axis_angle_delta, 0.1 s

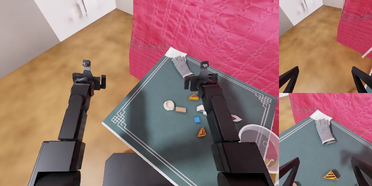R 605 -273 197, 84 -9 -54, 0 -99 17, 99. L 613 261 196, 84 8 -54, 1 -99 -14, 99. Base. Camera 218 26 711, 50 -1 -87, -1 -100 1

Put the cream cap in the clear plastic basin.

base: 0.4 -0.1 0.2
